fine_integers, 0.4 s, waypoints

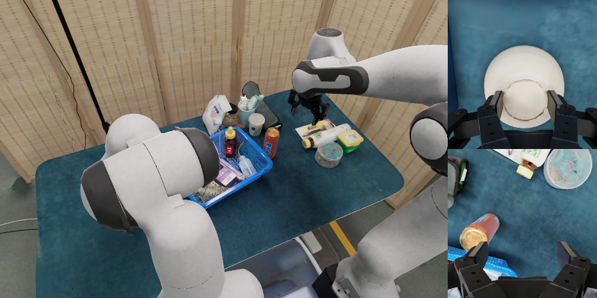R 506 -266 267, 0 0 -100, -86 -51 0, 75. L 473 361 70, -1 1 -100, -97 -24 1, 47. Camera -138 252 1035, 60 -20 -77, -32 -95 0
50598,-26622,26718,-27292,15513,33,7477,47276,36150,6984,24743,-19355,-155,4692

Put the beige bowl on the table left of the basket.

50705,-26599,26745,-27295,15512,42,7517,47403,35897,6584,24679,-19345,-65,3481
